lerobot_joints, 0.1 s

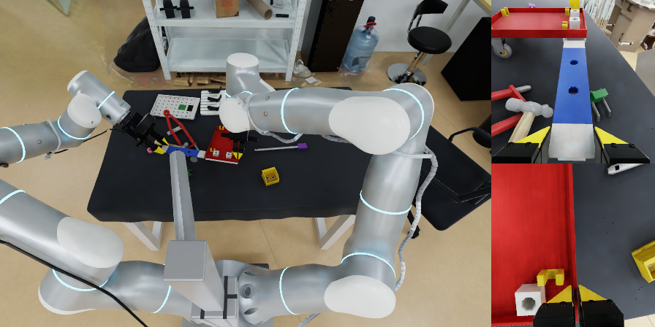R joints 56 -53 -23 104 -3 25 54, 478 -22 107, -28 4 -96, -17 -99 1, 3. L joints 36 -25 -17 104 14 23 100, 528 285 81, -26 -68 -68, -96 16 21, 36. Camera -115 -42 965, 55 -1 -84, 1 -100 2
{"right_j1.pos": 56.3, "right_j2.pos": -53.1, "right_j3.pos": -22.8, "right_j4.pos": 103.5, "right_j5.pos": -2.9, "right_j6.pos": 25.0, "right_j7.pos": 53.8, "right_grip.pos": 3, "left_j1.pos": 36.2, "left_j2.pos": -25.3, "left_j3.pos": -17.5, "left_j4.pos": 104.5, "left_j5.pos": 13.5, "left_j6.pos": 23.2, "left_j7.pos": 99.9, "left_grip.pos": 42}

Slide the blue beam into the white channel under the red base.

{"right_j1.pos": 56.3, "right_j2.pos": -53.1, "right_j3.pos": -22.8, "right_j4.pos": 103.5, "right_j5.pos": -2.9, "right_j6.pos": 25.0, "right_j7.pos": 53.8, "right_grip.pos": 0, "left_j1.pos": 36.0, "left_j2.pos": -25.5, "left_j3.pos": -17.5, "left_j4.pos": 104.9, "left_j5.pos": 13.6, "left_j6.pos": 23.8, "left_j7.pos": 99.5, "left_grip.pos": 0}
